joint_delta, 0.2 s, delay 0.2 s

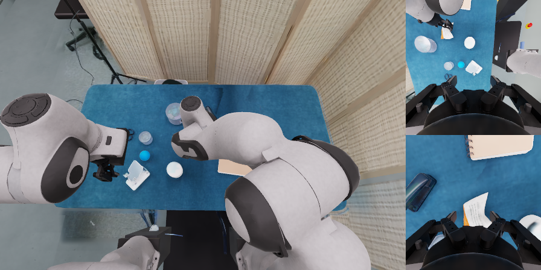R joints 18 30 9 -120 -9 150 94, 514 18 39, 0 0 -100, -97 26 0, 85. L joints 0 -42 -1 -153 0 112 46, 326 249 325, 0 1 -100, -100 2 0, 85. Camera 186 -26 892, 37 1 -93, 0 -100 -1

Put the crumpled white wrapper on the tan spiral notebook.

R503518495503494515503500
